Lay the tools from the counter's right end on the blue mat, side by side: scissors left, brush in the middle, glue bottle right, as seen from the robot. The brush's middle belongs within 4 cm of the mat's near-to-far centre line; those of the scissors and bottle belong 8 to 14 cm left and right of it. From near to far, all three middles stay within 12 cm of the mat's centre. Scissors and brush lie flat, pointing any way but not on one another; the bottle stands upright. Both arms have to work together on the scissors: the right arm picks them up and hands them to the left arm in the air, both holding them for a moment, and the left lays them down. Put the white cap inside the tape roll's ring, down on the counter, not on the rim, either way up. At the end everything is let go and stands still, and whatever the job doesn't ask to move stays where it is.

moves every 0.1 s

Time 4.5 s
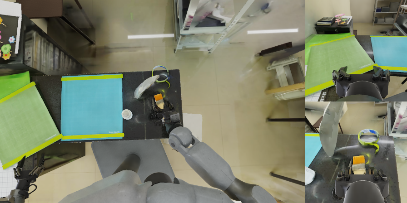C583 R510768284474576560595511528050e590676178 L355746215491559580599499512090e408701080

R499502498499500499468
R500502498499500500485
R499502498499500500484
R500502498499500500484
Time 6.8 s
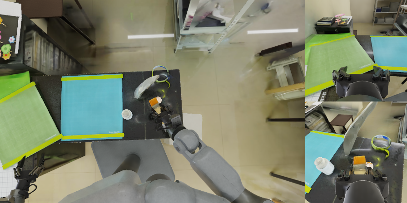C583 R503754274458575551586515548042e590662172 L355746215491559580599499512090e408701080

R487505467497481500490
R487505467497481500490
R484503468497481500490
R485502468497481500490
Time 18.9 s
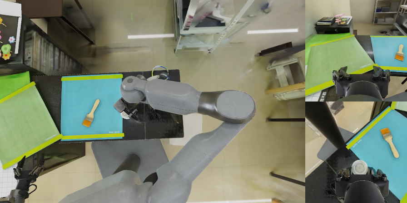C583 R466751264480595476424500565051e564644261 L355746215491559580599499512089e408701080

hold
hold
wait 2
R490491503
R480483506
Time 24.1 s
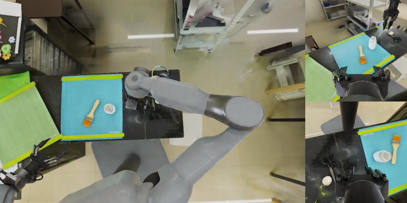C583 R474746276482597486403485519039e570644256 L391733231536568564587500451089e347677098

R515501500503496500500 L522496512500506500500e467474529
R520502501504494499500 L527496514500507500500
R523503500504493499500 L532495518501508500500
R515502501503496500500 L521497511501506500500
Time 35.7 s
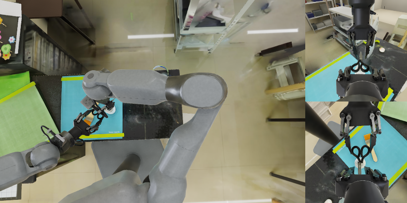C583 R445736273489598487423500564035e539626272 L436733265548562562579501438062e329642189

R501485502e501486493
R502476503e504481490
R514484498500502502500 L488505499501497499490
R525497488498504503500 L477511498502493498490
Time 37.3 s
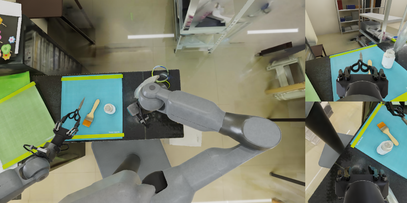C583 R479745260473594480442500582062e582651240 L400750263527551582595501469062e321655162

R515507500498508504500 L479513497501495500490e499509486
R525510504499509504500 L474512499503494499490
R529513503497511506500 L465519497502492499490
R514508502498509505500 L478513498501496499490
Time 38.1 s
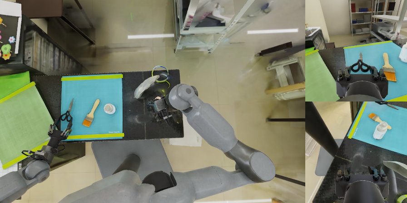C583 R496750265460590484460498592062e590679211 L385761262516546587598500482062e321662160

R531506521497512503500 L497518500e502505521
R529505522498511503500 L501515499e502503522
R526502526499511504500 L500512499
R522500525499510504500e503490497 L498508500
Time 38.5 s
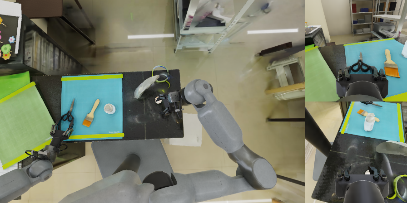C583 R507752273453588488474499596062e591680206 L384767262515545588599501483062e322664167

R519499524499509504500e504483502 L499506500
R517501518499506502500 L500505500
R511502510499504500500 L501503500e501498510
R505504508500504501500 Le501497510
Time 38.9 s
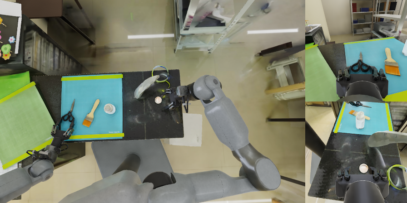C583 R512752281449585492483499599062e592675206 L384769262515545588599500483062e323664169

R503507508500504502500e502490503 L500501500
R504509507499504502500e502488504 L499501501
R505508505499503500500
R503506505500502500500 L500501500
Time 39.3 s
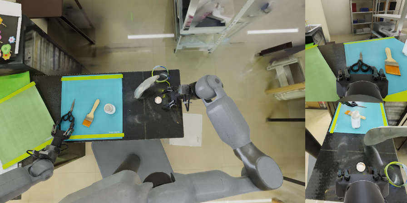C583 R513754284446584494488499599062e592673207 L384770262515545588599501483062e323664171

R502505504500502501500
R502505504499503501500 L500502499
R502505504499503501500e501493503
R502505504e501492503
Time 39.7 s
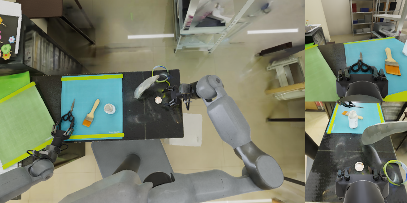C583 R514756285445583495491499600062e592672208 L384770262515545588599501483062e323664171

R503504502
R501501501
hold
hold
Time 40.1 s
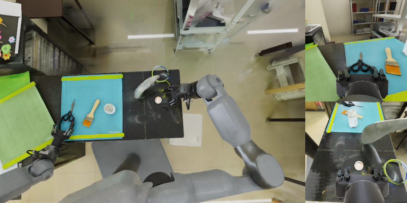C583 R514757286445583495491500600062e592671209 L384770262515545588599501483062e323664171

R497514500 L500501500500500500522
R492527499 L500500500500500500522
R492530495 L500498499500500499518
R492526495 L499496498500500499506
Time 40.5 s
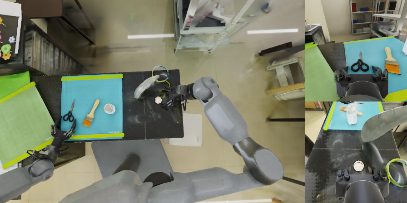C583 R511765286444583496491499600062e592669212 L384770261515545588599500483082e323664170

R494518498 L499494497
R496514497 L500492496
R498509499 L500488493
R498507499 L499485490
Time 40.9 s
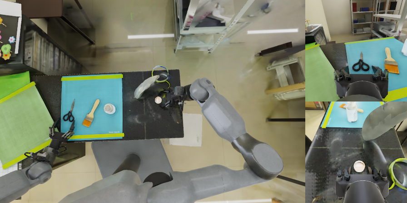C583 R509770286445583496491499600062e592668216 L383767259515546588599500483083e322662166

R499504500500501500460 L498483489
R500502499500501500460 L498482488
R501501499500500500468 L495479488
R501500499500500500485 L494478488
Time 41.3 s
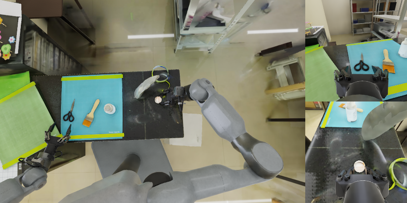C583 R509770286445583496491499600036e591667216 L380761253515546588599500483083e321658153

R501500499500500500485 L490478490
R501501499500500500485 L488478492
R501490499 L485478494
R501478500 L485478495
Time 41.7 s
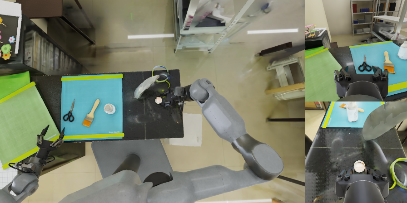C583 R510768285445583495491500600036e592668215 L375754249515546587598500483083e324656133

R498475502 L488482497
R498480503 L492487499
R499485502 L496490500
R500488502 L497491501
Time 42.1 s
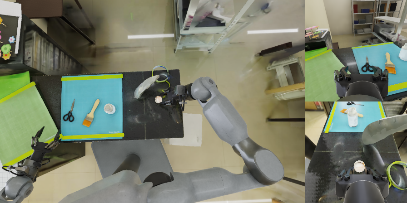C583 R509761285445583495491500600036e592670211 L372751247515546587599500483083e329661119

R500490502 L498492502
R499492502 L498493501
R499492502 L499493501
R499492501 L499493501
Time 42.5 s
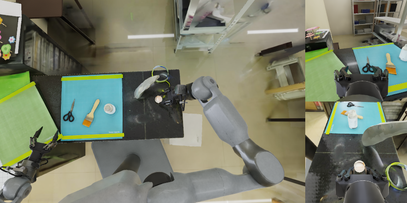C583 R509759285445583495491500600036e592670210 L371749247515546587599500483083e332662114

R500492502 L499493501
R500494502 L499495501
R500497502 L500496502
L501497502
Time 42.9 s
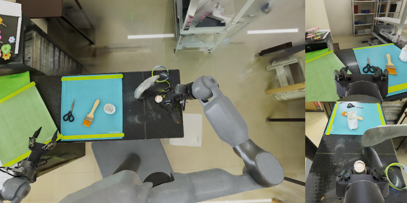C583 R509757285445583496491499600036e592670210 L370748247515546588599500483083e333663112

L501497502
L501497501
L501497501
L501498501
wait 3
R500499515500502500490
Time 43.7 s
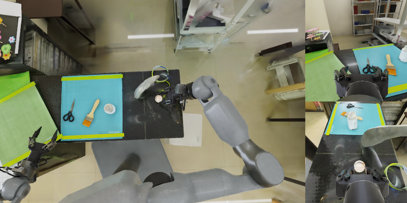C583 R509757286444583496492499600036e592670211 L370748247515545588599500483083e333663112

R501499530
R501500524500502500490
R501500525500502499490
R501500530499503500490
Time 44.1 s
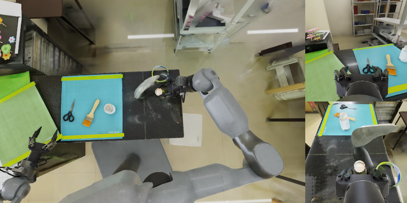C583 R509756296444583498495499600036e591667219 L370748247515545588599500483083e333663112

R502499539500503499490
R501501525
R501501524500501499490
R501501530499503500490
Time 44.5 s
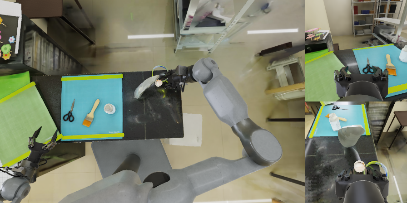C583 R509756308444583500499499600036e588662229 L370748247515545588599500483083e333663112

R503500539500504499490
R502501525
R502513521499502499490
R501524522499503500490
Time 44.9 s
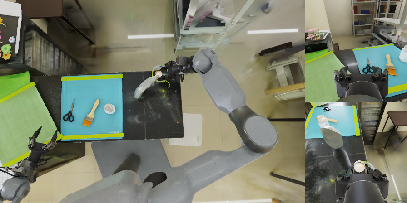C583 R509757320443582503503499600036e583656239 L370748247515545588599500483083e333663112

R504523517499502498490
R503523505
R501525501499501499490
R502524498
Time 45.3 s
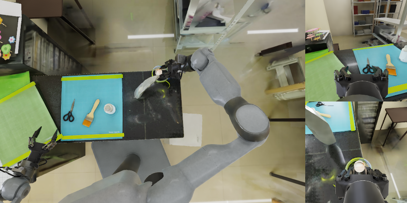C583 R510765323444583504505499600036e579654246 L370748247515545588599500483083e333663112

R502519497
R501512498
R502510498
R501505499500500500514
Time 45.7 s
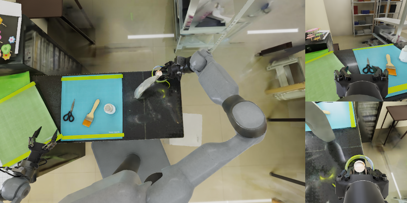C583 R510769323444583503505499600036e577654248 L370748247515545588599500483083e333663112

R501503500500500500513
R501500500500500500510
R501498499
R501488499
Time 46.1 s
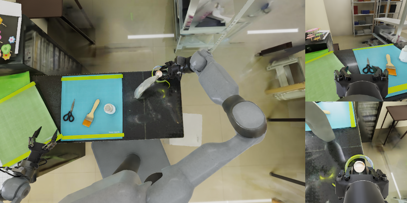C583 R510769323445583503505500600048e578654248 L370748247515545588599500483083e333663112

R501479500
R501464502
R501455502
R506449504
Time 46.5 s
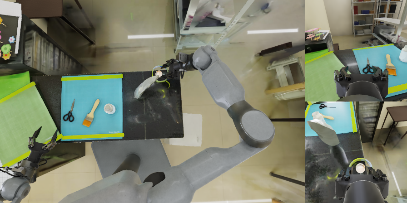C583 R512758322445584502505501600048e582655242 L370748247515545588599500483083e333663112

R511448504
R508468504
R501487504
hold
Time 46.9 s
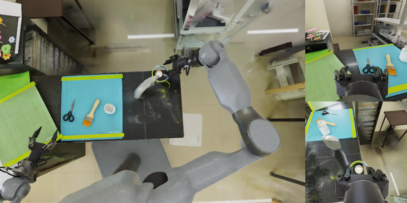C583 R514745323444583503505499600048e585657236 L370748247515545588599500483083e333663112

hold
hold
hold
hold
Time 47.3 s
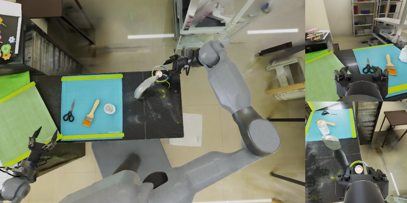C583 R514745323444583503505499600048e585657236 L370748247515545588599500483083e333663112

hold
hold
hold
hold
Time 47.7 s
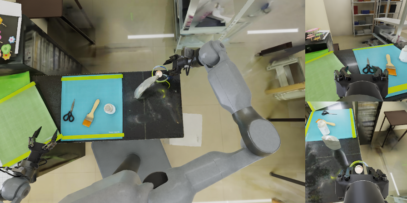C583 R514745323444583503505499600048e585657236 L370748247515545588599500483083e333663112

hold
hold
hold
hold
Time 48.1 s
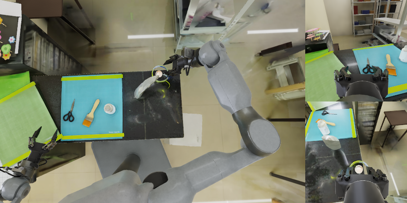C583 R514745323444583503505499600048e585657236 L370748247515545588599500483083e333663112

done
